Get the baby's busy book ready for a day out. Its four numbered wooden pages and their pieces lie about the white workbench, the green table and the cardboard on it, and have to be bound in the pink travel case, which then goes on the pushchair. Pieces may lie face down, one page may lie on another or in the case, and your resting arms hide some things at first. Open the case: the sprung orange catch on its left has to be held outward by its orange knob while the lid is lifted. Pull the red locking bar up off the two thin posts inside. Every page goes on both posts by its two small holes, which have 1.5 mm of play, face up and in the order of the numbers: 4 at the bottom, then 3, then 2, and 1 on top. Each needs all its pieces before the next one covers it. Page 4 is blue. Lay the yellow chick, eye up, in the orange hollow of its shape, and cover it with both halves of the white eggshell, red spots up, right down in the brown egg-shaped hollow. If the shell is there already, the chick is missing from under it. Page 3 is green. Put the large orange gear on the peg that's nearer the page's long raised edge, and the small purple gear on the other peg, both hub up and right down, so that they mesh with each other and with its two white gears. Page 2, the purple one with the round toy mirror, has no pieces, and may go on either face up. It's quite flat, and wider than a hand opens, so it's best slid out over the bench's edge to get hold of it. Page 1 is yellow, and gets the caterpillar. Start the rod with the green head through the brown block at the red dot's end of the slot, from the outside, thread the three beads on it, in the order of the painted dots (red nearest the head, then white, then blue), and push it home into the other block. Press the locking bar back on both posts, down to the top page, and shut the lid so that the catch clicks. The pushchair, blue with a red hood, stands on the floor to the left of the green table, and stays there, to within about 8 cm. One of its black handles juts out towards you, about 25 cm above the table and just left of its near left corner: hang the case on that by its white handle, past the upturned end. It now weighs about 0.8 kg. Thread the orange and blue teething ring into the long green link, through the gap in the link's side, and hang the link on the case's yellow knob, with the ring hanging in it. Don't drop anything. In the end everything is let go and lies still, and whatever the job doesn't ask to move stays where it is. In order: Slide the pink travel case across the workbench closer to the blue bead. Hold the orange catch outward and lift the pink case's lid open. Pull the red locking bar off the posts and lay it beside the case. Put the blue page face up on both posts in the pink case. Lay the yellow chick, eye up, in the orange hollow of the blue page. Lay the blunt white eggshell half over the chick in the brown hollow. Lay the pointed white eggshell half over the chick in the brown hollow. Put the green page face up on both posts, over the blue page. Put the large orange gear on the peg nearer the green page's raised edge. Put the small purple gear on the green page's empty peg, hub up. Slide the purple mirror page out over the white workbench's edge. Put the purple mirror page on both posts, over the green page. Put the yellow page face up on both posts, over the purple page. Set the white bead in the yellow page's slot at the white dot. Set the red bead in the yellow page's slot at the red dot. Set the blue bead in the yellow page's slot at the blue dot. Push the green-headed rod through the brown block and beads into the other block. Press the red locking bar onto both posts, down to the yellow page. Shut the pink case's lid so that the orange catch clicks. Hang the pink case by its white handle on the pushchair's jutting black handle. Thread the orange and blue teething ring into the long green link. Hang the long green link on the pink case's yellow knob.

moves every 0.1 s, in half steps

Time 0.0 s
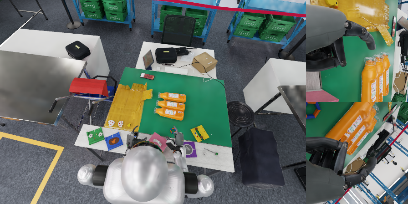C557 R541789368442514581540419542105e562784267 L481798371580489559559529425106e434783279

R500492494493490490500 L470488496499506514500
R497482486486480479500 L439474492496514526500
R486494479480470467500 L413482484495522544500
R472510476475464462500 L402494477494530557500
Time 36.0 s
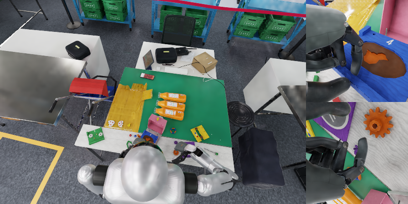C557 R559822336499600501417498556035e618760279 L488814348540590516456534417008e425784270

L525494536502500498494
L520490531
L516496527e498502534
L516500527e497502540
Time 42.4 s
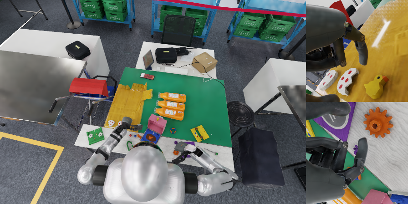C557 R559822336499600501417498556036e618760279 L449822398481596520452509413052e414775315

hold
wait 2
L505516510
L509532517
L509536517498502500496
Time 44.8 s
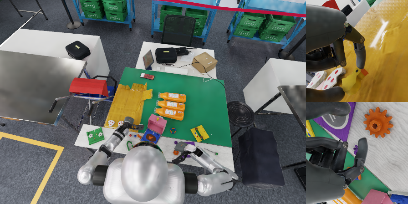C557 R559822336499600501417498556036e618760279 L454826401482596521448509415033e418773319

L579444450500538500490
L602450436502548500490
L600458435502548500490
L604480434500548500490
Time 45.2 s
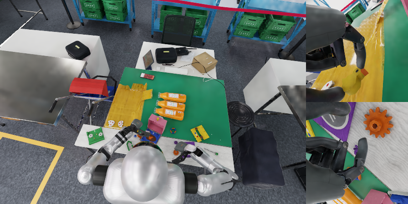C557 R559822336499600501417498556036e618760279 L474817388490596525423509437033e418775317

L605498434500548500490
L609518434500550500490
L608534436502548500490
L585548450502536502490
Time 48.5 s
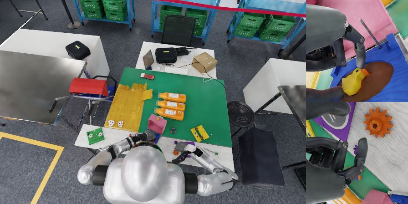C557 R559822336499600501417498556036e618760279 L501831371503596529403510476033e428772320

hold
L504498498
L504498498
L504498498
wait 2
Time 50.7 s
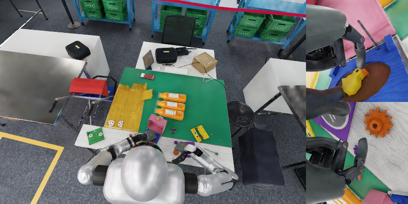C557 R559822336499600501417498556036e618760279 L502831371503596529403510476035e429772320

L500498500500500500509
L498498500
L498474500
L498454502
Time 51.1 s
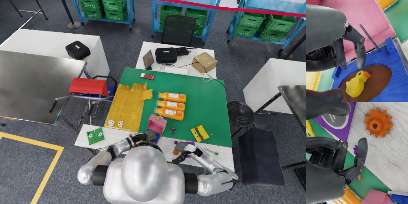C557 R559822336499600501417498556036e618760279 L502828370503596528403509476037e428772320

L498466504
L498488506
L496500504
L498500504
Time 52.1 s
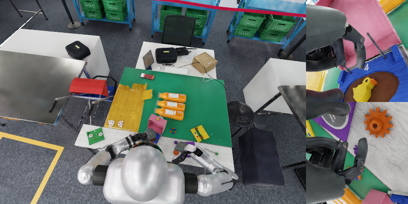C557 R559822336499600501417498556036e618760279 L501825371503596529403511476033e426772320

L496526506502500494480
L496530502500500496482
L498528498500500496492
L502518496
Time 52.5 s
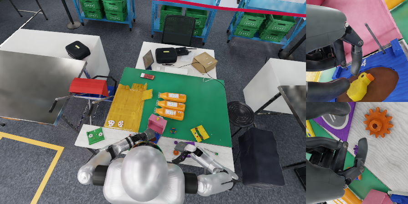C557 R559822336499600501417498556036e618760279 L501830373507595530404515476008e427772320

L500516494
L502508496
L500506496
L498506496
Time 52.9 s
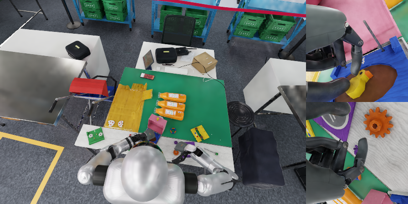C557 R559822336499600501417498556036e618760279 L501831373508595530404515476008e428772320

L498506496
L496508496
L494508496
L494508496
L496508496
L496500496
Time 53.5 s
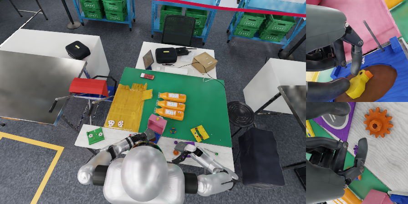C557 R559822336499600501417498556036e618760279 L501831373508595530404515476008e428772320

L494494496
L498488496500500502517
L500484498500500502517
L502482498500500500527
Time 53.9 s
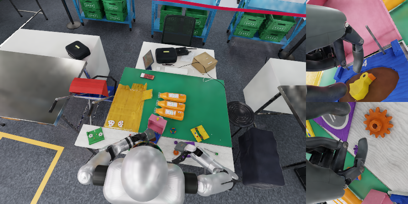C557 R559822336499600501417498556036e618760279 L501829372507595530404514476021e426773320

L500482500500500500521
L500490500500500500510
hold
hold
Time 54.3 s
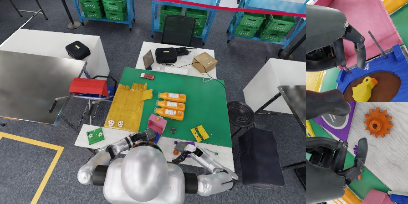C557 R559822336499600501417498556036e618760279 L501826372507595530404514476039e426772320

hold
L498510500500498500480
L500520500500500500480
L502524498500500500480
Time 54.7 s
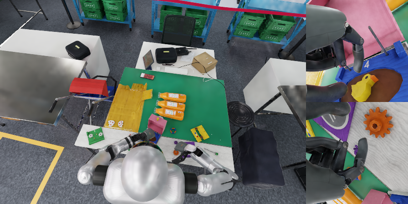C557 R559822336499600501417498556036e618760279 L500828373507595530404515476017e426773320

L504520496500500500490
L504518494
L504516494
L504508494
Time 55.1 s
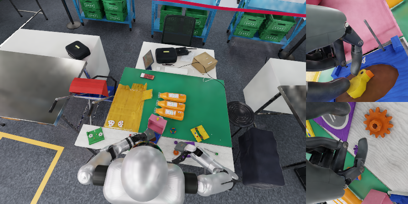C557 R559822336499600501417498556036e618760279 L501831373507595531404515475008e428773319

L504506494
L501506492
L499506492
L497506490
L495508490
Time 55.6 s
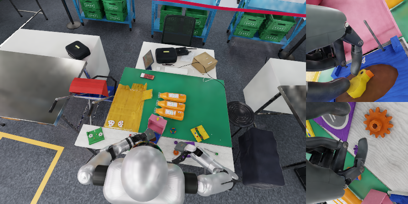C557 R559822336499600501417498556036e618760279 L501831373507595531404515475008e428773319

L495508492
L498508494
L498500494
L498494494
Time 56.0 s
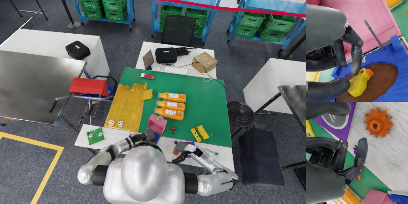C557 R559822336499600501417498556036e618760279 L500830372507595530404515475008e427773319

L500488496498502502517
L502484498498502500517
L504480502500500500527
L502482502500500500521
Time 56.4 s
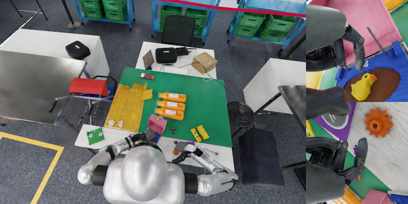C557 R559822336499600501417498556036e618760279 L501827372507595529404514476035e426773320

L502488500500500500510
hold
hold
hold
hold
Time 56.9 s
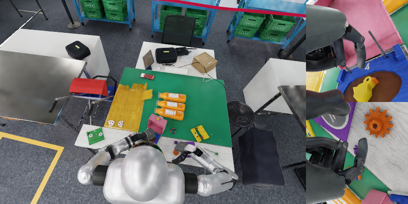C557 R559822336499600501417498556036e618760279 L501826372507595529404514476039e426773320

L500510500500500500480
L502520500500500500480
L504522496500500500480
L506520494500502500490
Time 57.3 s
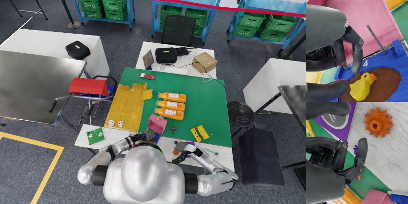C557 R559822336499600501417498556036e618760279 L501829372507595530404514475011e427773320

L504518494
L504514494
L506508494
L504506494
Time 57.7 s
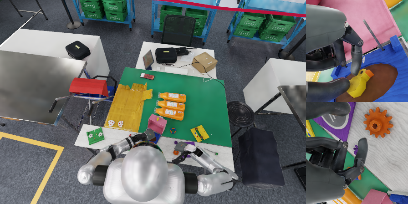C557 R559822336499600501417498556036e618760279 L501831372507595530404515475009e428773320

L504506496
L504506498
L502506498
L500508500
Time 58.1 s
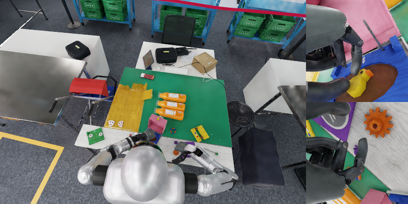C557 R559822336499600501417498556036e618760279 L502831373507595530404515476009e429772320

L500508498
L498508496
L498500496
L498494496
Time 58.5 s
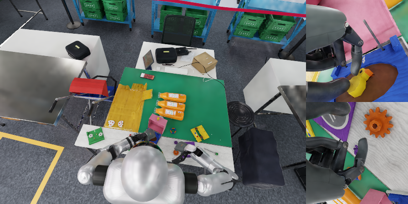C557 R559822336499600501417498556036e618760279 L502831373507595530404515476009e429772320

L500486494500500500517
L500482494500500500517
L500484494500500500527
L500484494500500500521
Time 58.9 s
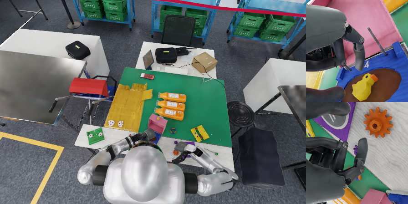C557 R559822336499600501417498556036e618760279 L502827372507595530404514476035e426772320

L500490494498500500510
hold
hold
hold
hold
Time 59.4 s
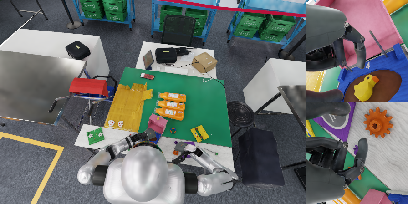C557 R559822336499600501417498556036e618760279 L501826372507595529404514476039e426772320

L502512500500500500480
L504520504500500500480
L506522502500502500480
L508518499500502500490
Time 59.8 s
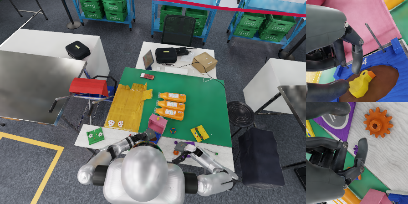C557 R559822336499600501417498556036e618760279 L501829372507595529404514476013e428772320

L506514500
L506510498
L504506498
L502504496
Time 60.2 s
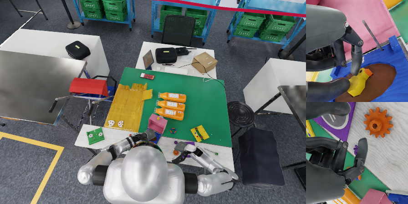C557 R559822336499600501417498556036e618760279 L502831373507595530404515475008e429772320

L500506498
L498506498
L496508498
L496508500
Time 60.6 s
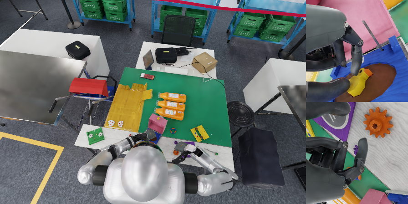C557 R559822336499600501417498556036e618760279 L502831373508595530404515476008e429772320

L496508500
L494508498
L494500498
L494494498
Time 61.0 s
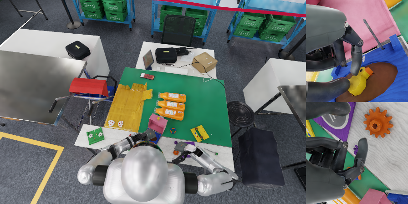C557 R559822336499600501417498556036e618760279 L502831373507595529404514476008e429772320

L500486498500500502517
L504482496500500500517
L504480496500500500527
L504482498500500500521
